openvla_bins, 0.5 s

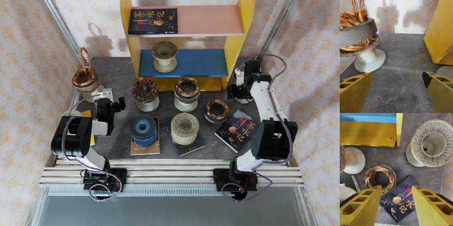R 323 -88 941, -3 11 99, 100 -4 3, 56. L -315 -78 1031, -14 -62 78, 99 -13 7, 93. Camera 949, -1 -48 -87

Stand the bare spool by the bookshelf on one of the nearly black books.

162 95 138 116 142 161 154 128 128 128 128 128 128 255
